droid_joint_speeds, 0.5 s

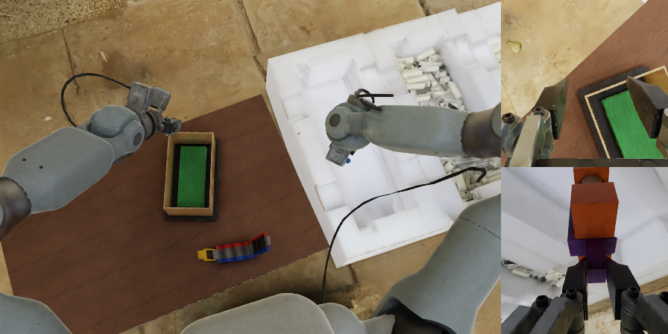R joints -128 -40 59 105 -16 -19 -49, 491 -404 308, 35 -35 -87, 70 72 -1, 16. L joints 134 67 -71 -86 -123 22 -8, 613 48 343, 39 -31 -87, -61 -79 0, 52. Camera 98 -5 1447, 29 -9 -95, -29 -96 0

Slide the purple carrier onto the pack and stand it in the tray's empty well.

[-0.34, -0.05, 0.01, -0.18, -0.02, -0.12, 0.22, 1.00, 0.00, 0.00, 0.00, 0.00, 0.00, 0.00, 0.00, 0.49]
